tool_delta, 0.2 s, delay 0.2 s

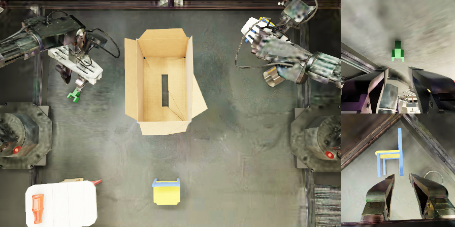R 273 743 289, 34 85 41, 78 -1 -63, 27. L -300 776 167, -30 86 -41, 84 4 -54, 31. Camera 848, -1 99 10, 100 1 0

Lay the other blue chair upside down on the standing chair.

R500500500500500500501 L520502507498495502501
